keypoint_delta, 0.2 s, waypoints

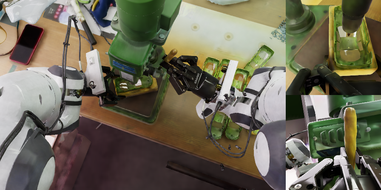R 67 812 351, -84 -36 41, 38 15 91, 18. L -77 1025 345, 73 67 17, 22 0 -98, 74. Camera 1097, 0 96 29, 100 0 0

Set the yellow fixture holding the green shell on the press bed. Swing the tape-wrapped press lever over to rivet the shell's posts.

R499502500505508515491502482 L508498502491500540508500461
